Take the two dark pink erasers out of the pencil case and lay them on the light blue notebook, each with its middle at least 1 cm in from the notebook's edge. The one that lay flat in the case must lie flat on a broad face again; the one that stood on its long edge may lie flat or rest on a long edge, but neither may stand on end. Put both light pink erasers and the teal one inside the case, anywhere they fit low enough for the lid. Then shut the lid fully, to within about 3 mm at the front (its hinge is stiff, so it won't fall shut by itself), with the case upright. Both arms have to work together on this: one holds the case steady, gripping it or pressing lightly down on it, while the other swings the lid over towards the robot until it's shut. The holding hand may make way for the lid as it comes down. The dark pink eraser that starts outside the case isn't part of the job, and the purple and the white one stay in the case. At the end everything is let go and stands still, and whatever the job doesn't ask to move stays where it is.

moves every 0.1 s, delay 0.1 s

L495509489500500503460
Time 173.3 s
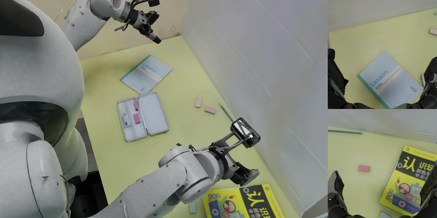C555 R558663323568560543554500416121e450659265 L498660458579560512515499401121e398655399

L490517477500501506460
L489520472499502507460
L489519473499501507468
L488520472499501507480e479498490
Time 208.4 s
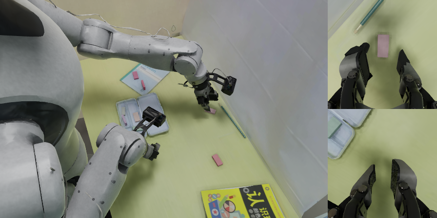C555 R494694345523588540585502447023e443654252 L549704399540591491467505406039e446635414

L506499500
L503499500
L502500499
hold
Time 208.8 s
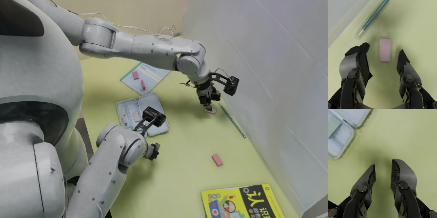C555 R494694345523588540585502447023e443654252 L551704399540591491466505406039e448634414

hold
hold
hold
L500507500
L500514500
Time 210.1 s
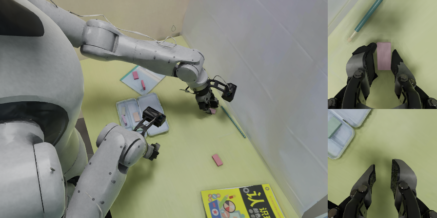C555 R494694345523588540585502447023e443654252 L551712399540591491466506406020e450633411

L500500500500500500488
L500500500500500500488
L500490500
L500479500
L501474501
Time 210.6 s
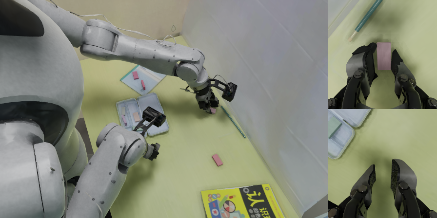C555 R494694345523588540585502447023e443654252 L551709398540591491465506406020e449633411

L500475501
L500485501
L500496501
L498501502
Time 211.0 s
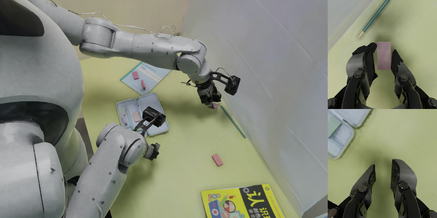C555 R494694345523588540585502447023e443654252 L551701398541591491465506407020e447634414

L499501502
L499501502
L499501502
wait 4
L485500500500504500490
L471500501500507501490
L464501502501508502490
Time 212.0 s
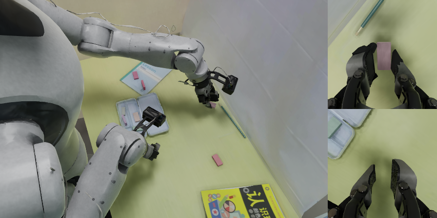C555 R494694345523588540585502447023e443654252 L547701399540591489462506408020e444635416

L465500501501509501490
L466500500501509501490
L465501501502509501490
L465500499502509501490
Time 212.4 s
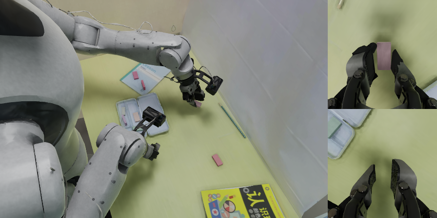C555 R494694345523588540585502447023e443654252 L531701400536592486450506414020e431639424

L464501499501509501490
L464501500501509501490
L464501501501509502490
L464500500501509502490
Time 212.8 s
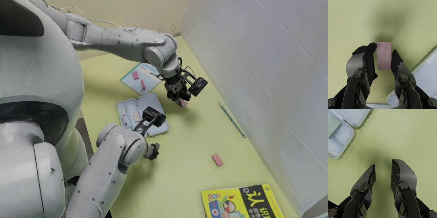C555 R494694345523588540585502447023e443654252 L519701400533593483441507420020e421640430

L464500500502509501490
L464501500502509501490
L464501499501509502490
L464501500501509502490
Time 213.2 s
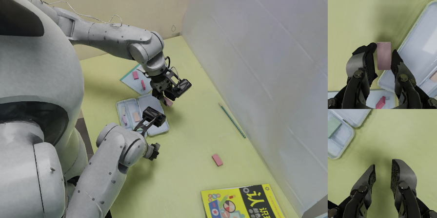C555 R494694345523588540585502447023e443654252 L504701400529594482431507428020e411638436

L464500500501510501490
L464500499501509501490
L464501499501509502490
L463501499501509502490
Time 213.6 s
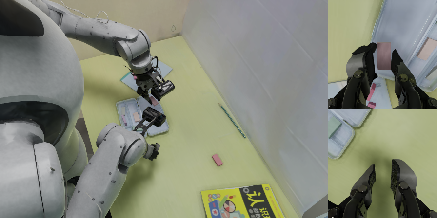C555 R494694345523588540585502447023e443654252 L488701401524595480421507439020e400633441

L465501500501508502490
L475501500500506501490
L481504500500505501490
L481506500501505501490
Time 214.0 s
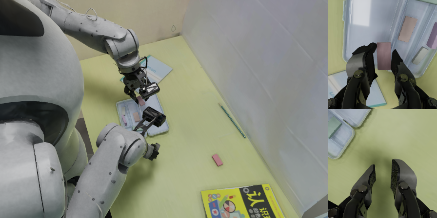C555 R494694345523588540585502447023e443654252 L477701401521595478416506446020e393629445

L482506499501505501490
L487504498500504501490
L493506499
L495508499
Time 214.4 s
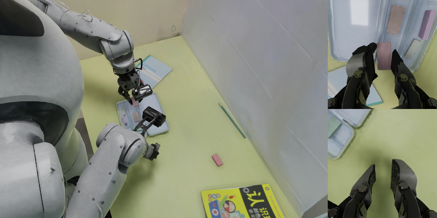C555 R494694345523588540585502447023e443654252 L473703401519596478414506450020e390627446

L495508499
L495507499
L496507499
L496508499
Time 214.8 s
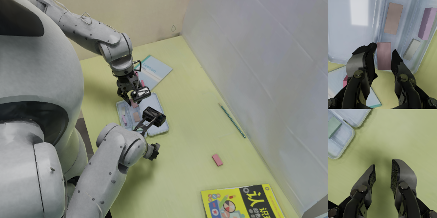C555 R494694345523588540585502447023e443654252 L471705401519596478414506450020e389627445

L496507499e500497502
L497505498e501497503
hold
hold
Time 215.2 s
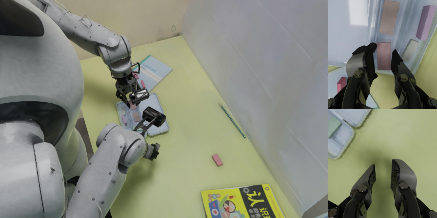C555 R494694345523588540585502447023e444654252 L470708401518596478414505450020e389627446

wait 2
R502501505500496499500 L501503499
R504502511499493499500 L501506498500499499490
R506503513499492500500 L500504497500499499514
R506502514500492500500 L498502497500500500511
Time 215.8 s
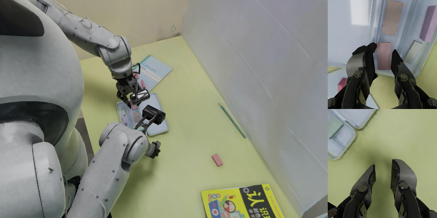C555 R494695348521589541588501453023e446655253 L470709401520596479414506449021e389627446

R507502513499492499500 L499500498500501500508
R506502513499491499500 L499500498
R506502514500491499500e522502507 L499492498
R506502513499492499500e523501507 L500484498
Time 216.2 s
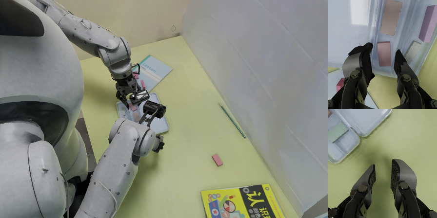C555 R496696354515589544594501466023e453657258 L470708400519596478414506450030e389626446

R507502512499492499500 L500481502499495500500
R507502513499491500500 L499481506499491499500
R507502513499491499500 L499488508500487499500
R507502514499492499500 L501493508499483499500
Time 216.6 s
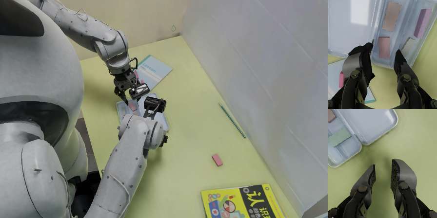C555 R498697359511589544597500477023e460657261 L470702402522595480419506442030e387624447

R505502514499492500500e524497508 L503497508498481499500
R506502513499492500500e526496507 L505499510499481499500
R509502512499491498500 L504500508499482499500
R508503512499491499500 L502500506498482499500
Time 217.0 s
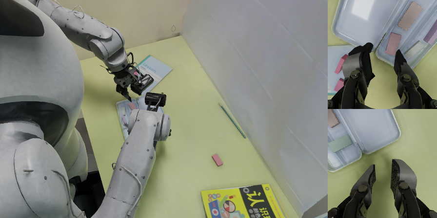C555 R500697364506590544599499489023e468656265 L472701406529595486439507421030e383623447

R506502513499492499500 L499501503498481499500
R507502514500492499500e522494509 L498501502498481499500
R505502514500492500500e524493509 L496501500498482499491
R509503511498492499500 L495500501498482499491
